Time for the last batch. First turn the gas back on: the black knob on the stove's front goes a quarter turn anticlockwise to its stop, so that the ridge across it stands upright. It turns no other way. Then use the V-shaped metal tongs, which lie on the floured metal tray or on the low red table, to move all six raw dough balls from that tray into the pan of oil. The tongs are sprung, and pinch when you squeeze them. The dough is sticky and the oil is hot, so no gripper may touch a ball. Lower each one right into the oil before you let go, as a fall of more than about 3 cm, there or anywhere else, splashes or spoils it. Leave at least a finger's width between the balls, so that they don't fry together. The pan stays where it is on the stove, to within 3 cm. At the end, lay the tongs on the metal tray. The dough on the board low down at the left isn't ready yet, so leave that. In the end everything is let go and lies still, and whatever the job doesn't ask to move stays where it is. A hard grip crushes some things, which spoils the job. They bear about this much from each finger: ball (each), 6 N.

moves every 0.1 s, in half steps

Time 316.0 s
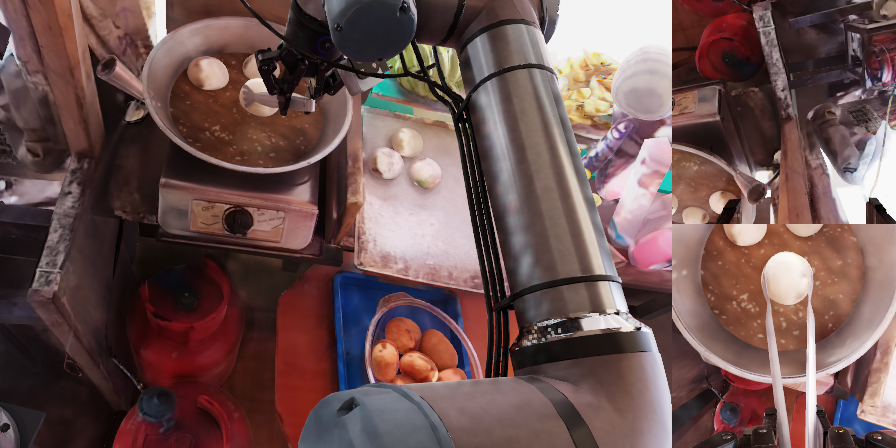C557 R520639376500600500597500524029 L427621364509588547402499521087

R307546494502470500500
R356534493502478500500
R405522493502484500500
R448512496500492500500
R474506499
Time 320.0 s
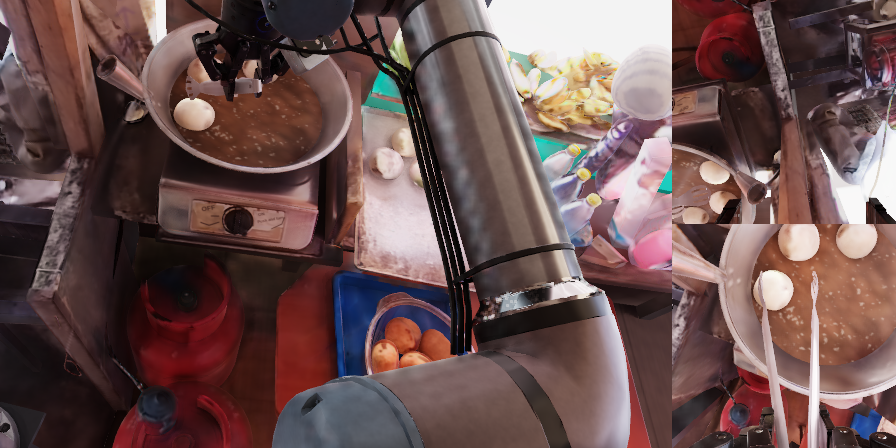C557 R504635376500600502594499533034 L427621364509588547402499521087

R611412508498514500500
R619416508498516500500
R625416507496516501500
R639410508496518501500
R651404510496520501500
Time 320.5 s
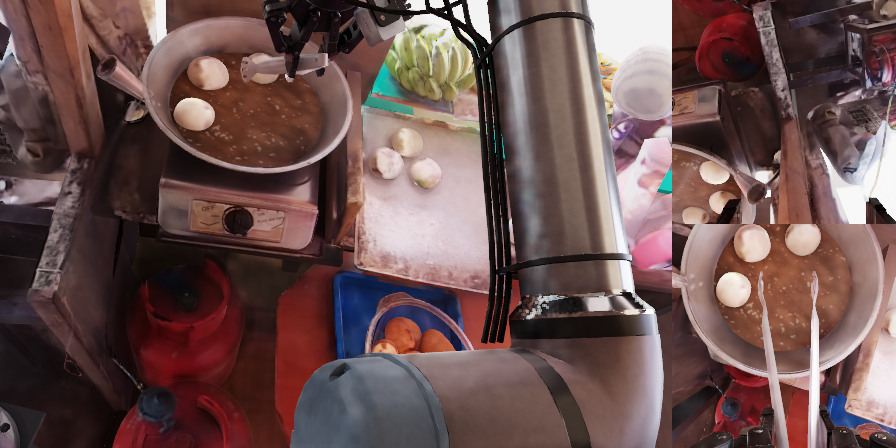C557 R525620377500600500597500524034 L427621364509588547402499521087

R619424508498516500500
R603436507498514500500
R589448506498512500500
R564464505498508500500
R544476503
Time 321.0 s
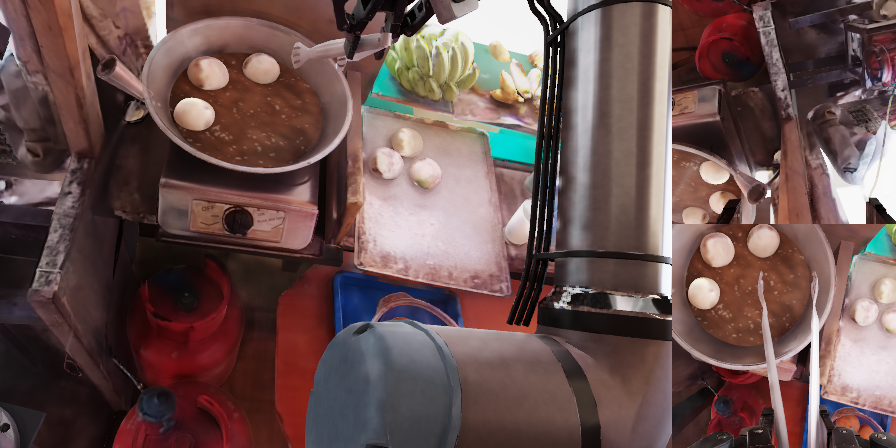C557 R540610378500600500599500517034 L427621364509588547402499521087

R524488503
R512494502
R506498501
R504500501
hold
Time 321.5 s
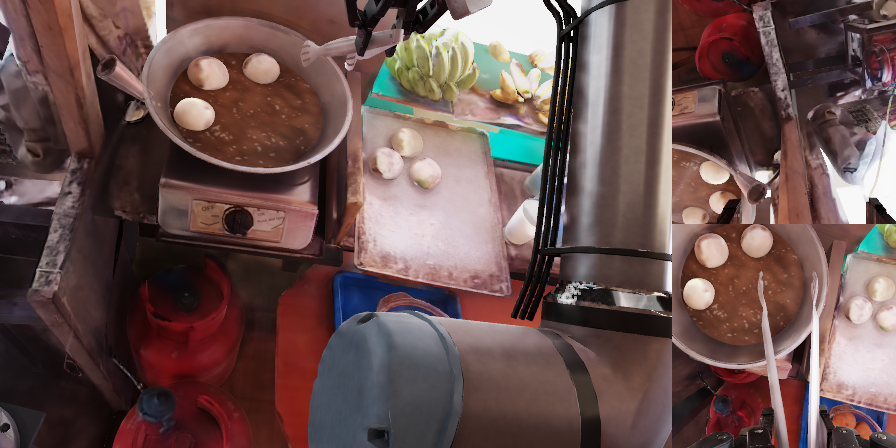C557 R543608378500600499599500516034 L427621364509588547402499521087

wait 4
R513514509500502500500
R551548531500508500500
R611602555500516500500
R679660573500524500500
R659642561500520500500
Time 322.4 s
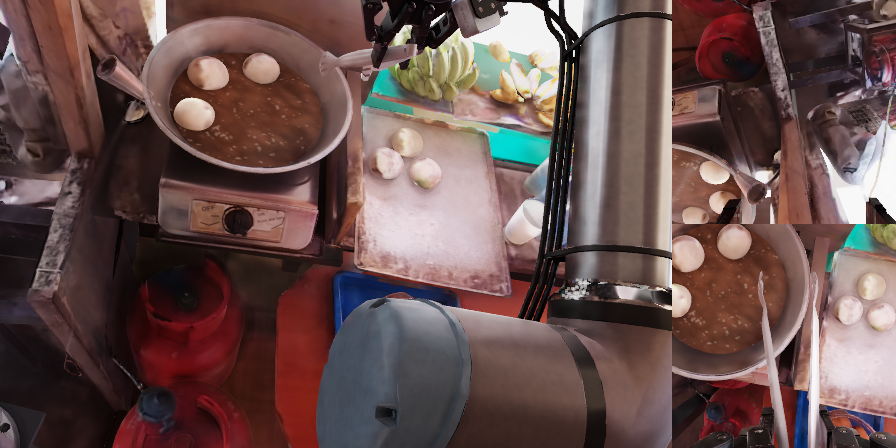C557 R554619384500600499599500511034 L427621364509588547402499521087

R703682554500526500500
R654638533500520500500
R694676519500524500500
R649634508502518500500
R682668490502522500500
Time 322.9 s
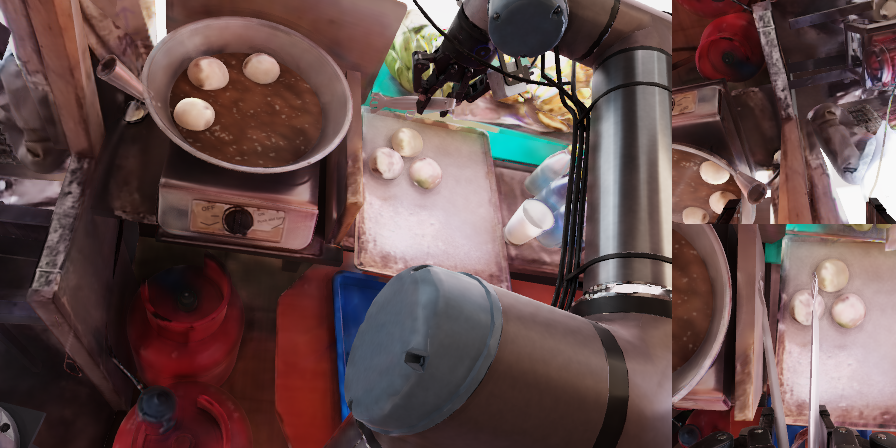C557 R581643390500600499600500499034 L427621364509588547402499521087

R694682470502526500500
R655648470502520500500
R647644458500520500500
R612610462500516500500
R580576469500512500500
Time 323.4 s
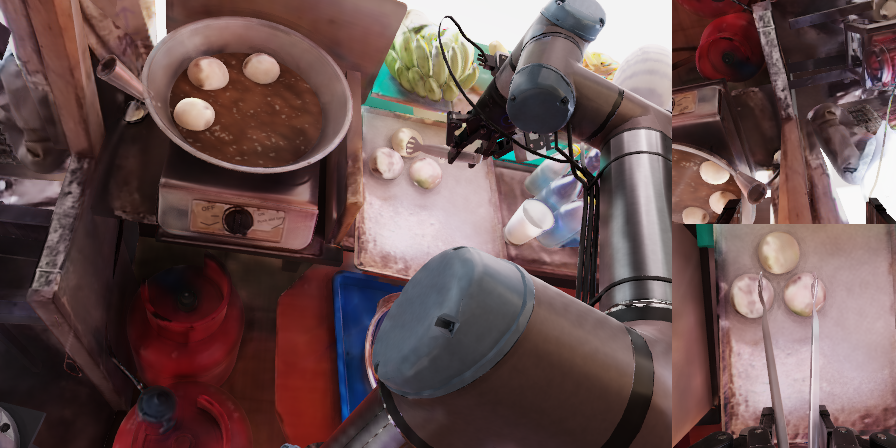C557 R604665385500600499599500488034 L427621364509588547402499521087

R549548479500508500500
R527524489
R513512495
R507504497
R504502499
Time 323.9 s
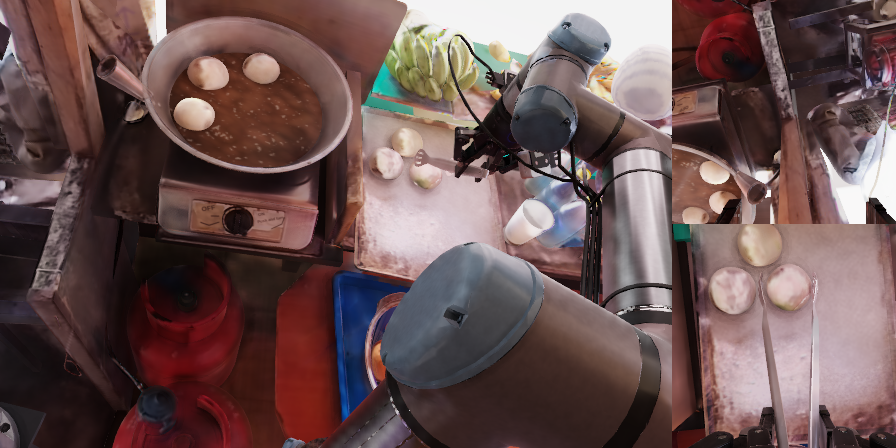C557 R608670384500600499599500486034 L427621364509588547402499521087

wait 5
R498502500
R500508500
R500516500
R500524502
R500530502
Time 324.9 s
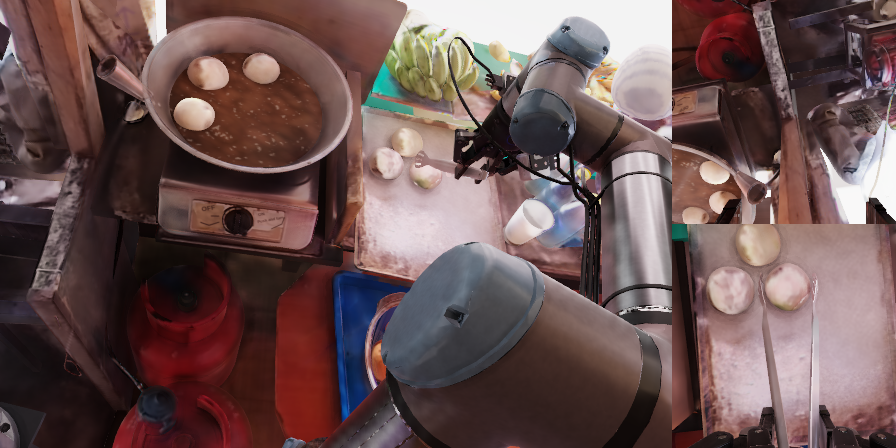C557 R609671383500600499599500486034 L427621364509588547402499521087

R500536502
R500538500
R500540500
R500540500
R500540500
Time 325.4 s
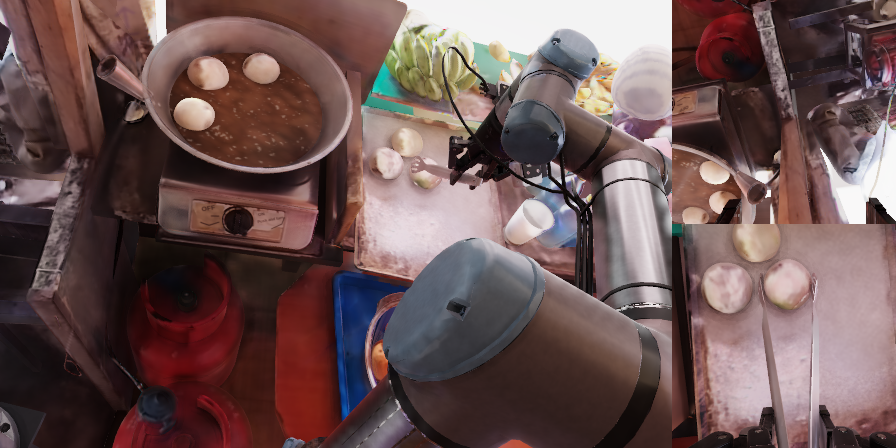C557 R609677384500600499599500486034 L427621364509588547402499521087

R500540500
R500540500
R500536500
R500532500
R500522500
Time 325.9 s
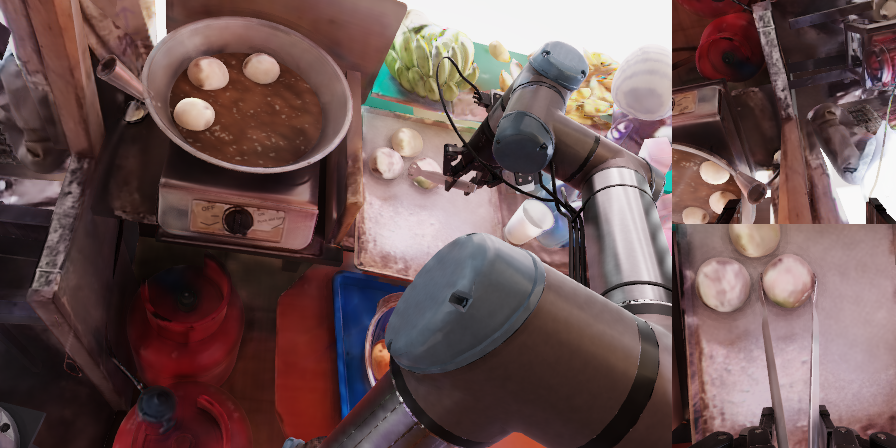C557 R609682384500600499599500486034 L427621364509588547402499521087

R500514500
R500510500500500500494
R500506500500500500494
R500504500500500500494
hold
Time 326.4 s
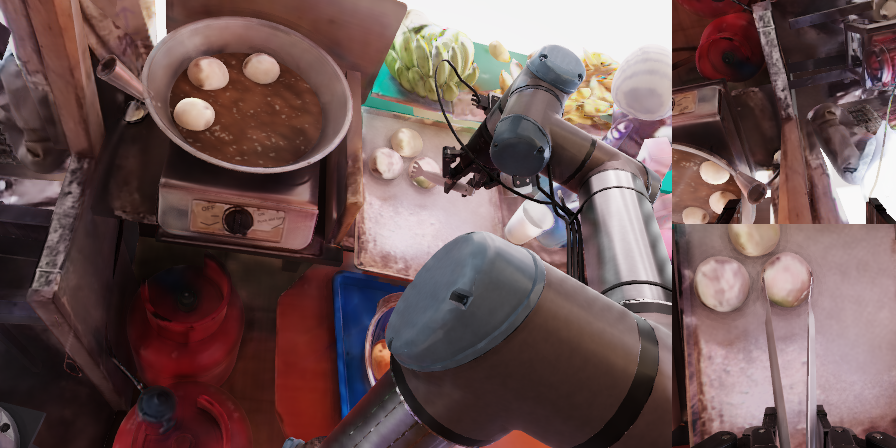C557 R609683384500600500599500486030 L427621364509588547402499521087

hold
hold
R500480500
R500458500
R500416500
R500376500
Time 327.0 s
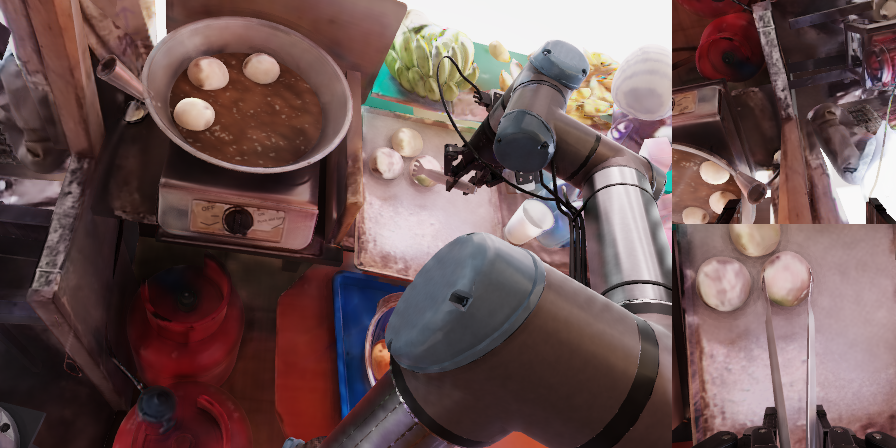C557 R609679384500600499599500486029 L427621364509588547402499521087

R494350501502498500500
R487336502
R458346508502490500500
R428358514504482501500
R396374520504474501500
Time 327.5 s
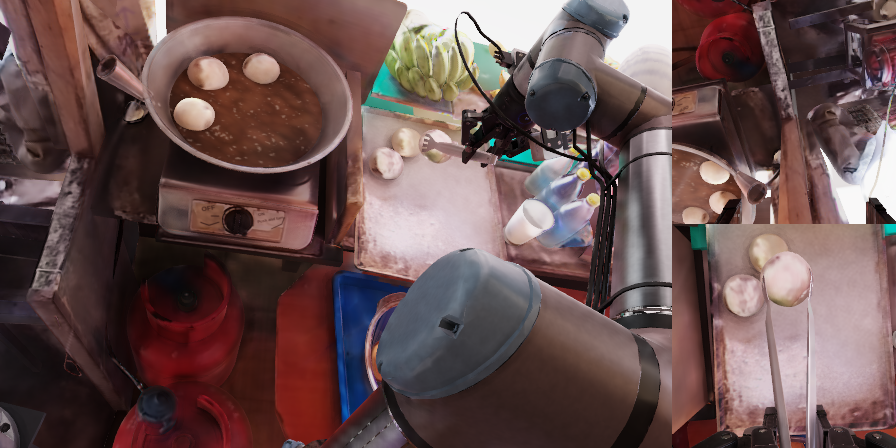C557 R605658385499600499599501489029 L427621364509588547402499521087

R375384524506470499500
R362390525506466499500
R356394526506466499500
R352396527506464501500
R386420520504474501500
